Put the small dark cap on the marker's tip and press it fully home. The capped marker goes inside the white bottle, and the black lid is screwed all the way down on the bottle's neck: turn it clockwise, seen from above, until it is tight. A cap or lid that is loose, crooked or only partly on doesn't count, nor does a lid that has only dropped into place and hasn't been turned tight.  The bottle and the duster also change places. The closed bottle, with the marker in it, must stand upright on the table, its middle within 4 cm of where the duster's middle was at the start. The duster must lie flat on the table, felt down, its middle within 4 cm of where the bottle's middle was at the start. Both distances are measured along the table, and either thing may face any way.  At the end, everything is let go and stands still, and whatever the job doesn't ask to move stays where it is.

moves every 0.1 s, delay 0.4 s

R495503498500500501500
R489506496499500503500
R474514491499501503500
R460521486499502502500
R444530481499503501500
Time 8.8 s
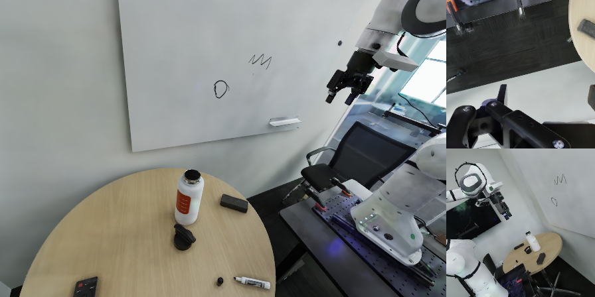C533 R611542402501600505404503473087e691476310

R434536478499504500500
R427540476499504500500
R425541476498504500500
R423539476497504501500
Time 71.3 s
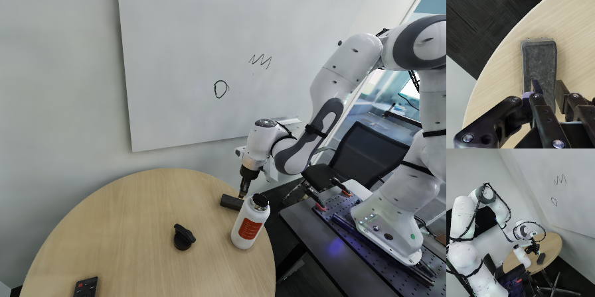C533 R550651381503600499477500403022e614491376

R494503502500498502500
R495503501
R497503501
R499502501
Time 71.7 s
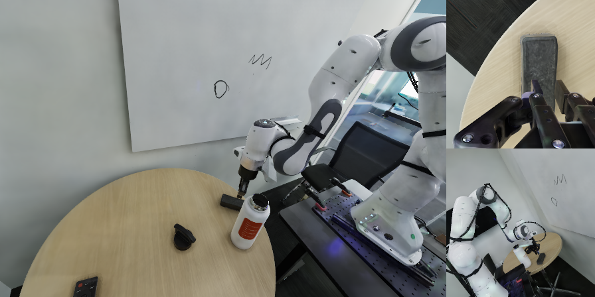C533 R549651381501600500479500402022e613492376

hold
hold
hold
hold
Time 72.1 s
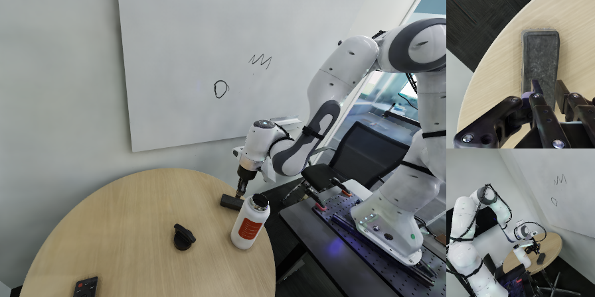C533 R547652382500600500480500402022e612493376

R501499500500500500540
R501499500500500500540
R501499500500500500540
R501499500500500500540
R501499500500500500535
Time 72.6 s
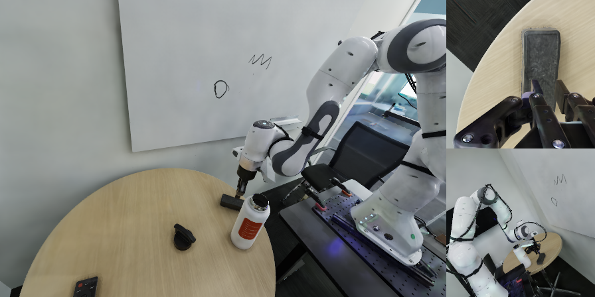C533 R547652382500600500480500402024e612493376

R501499500500500500526
R501499500500500500517
R501499500500500500507
hold
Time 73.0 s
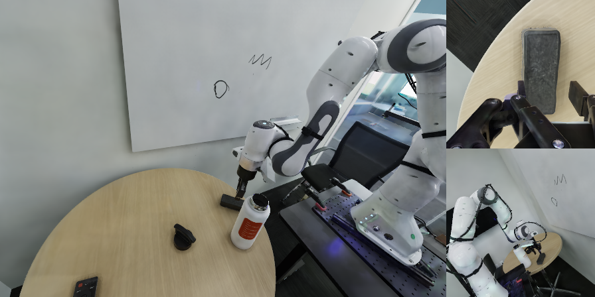C533 R547652382500600500480500402061e612493376

hold
hold
hold
hold
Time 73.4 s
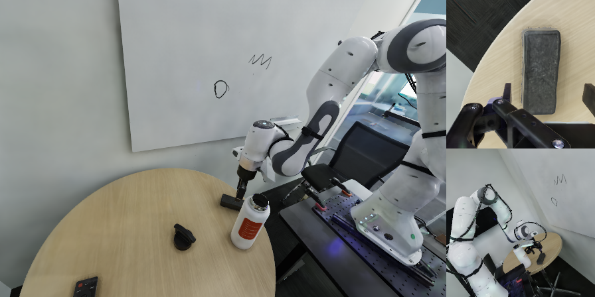C533 R547652382500600500480500402078e611494376

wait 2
R500502499
R500506499
R500515498
R500524498
R499530498
R498532499
R495530499
R493525500
R492521501
R492519501
R493518502
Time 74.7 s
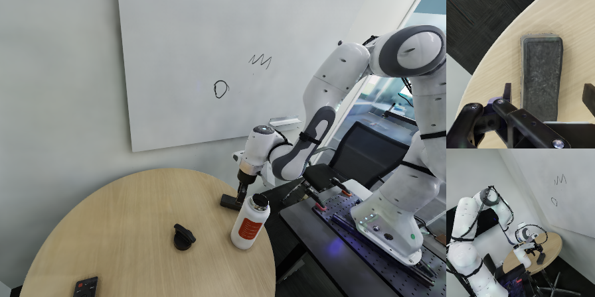C533 R549659381500600499481499402078e609497377

R493517502
R494516501
R494515501
R494513501
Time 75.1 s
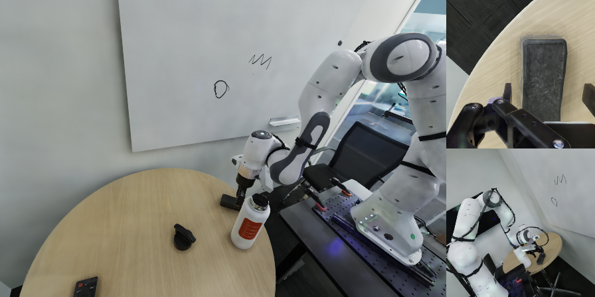C533 R549662381500600499481499402078e607501377

R494511501
R494509501
R495508501
R495507501
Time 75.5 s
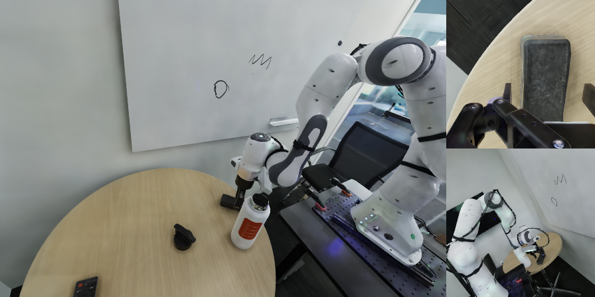C533 R549665381500600498481499402078e606503377

R496507501
R497505500
R498503500
hold
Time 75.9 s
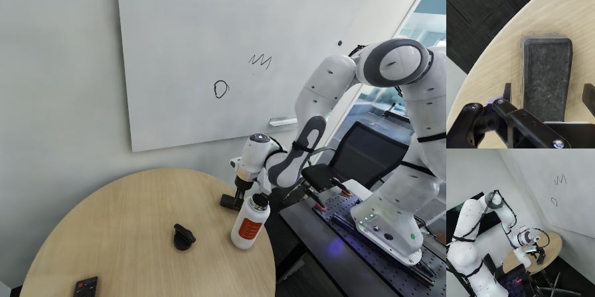C533 R548666381500600499482499402078e605504377

hold
hold
hold
hold
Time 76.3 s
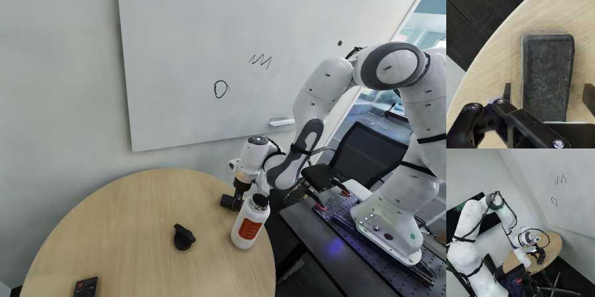C533 R547667381500600500480500402078e604505376

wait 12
R501499500500500500460
R501499500500500499460
R502499500500500499460
R502499500500500499460
R502500499500500499460
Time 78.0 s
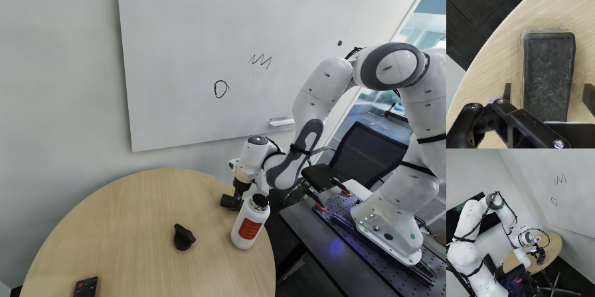C533 R547667381500600500480500402076e604505376

R501500499500500499460
R501500500500500499460
R500500500500500500460
hold
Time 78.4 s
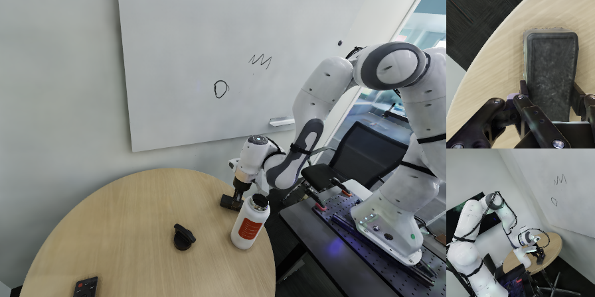C533 R547667381500600500480500402048e604505376

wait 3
R500496500
R499493499500499500490
R491484496500493500490
R483477492500488499490
R466472485500477499490
R450470481500469499490
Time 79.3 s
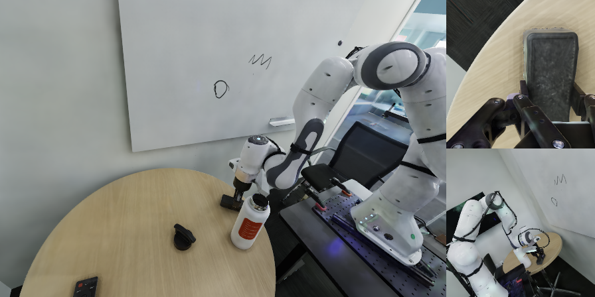C533 R547667381500600500480500402048e604504376

R434476477500462500490
R424484474500459500490
R419499472499462500490
R416513471499466499490
